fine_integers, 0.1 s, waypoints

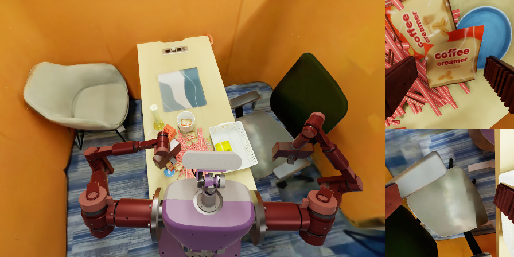R 308 -417 165, -2 -2 -100, 3 100 -3, 92. L 318 185 34, -11 -3 -99, -76 65 6, 66. Camera -91 45 1225, 47 1 -88, 2 -100 0
30789,-41668,16542,-438,-31256,389,9200,31809,18539,3381,12692,-27542,-264,6598

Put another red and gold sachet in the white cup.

30786,-41709,16574,-437,-31256,411,9200,31927,18593,3279,12477,-27271,-130,6537
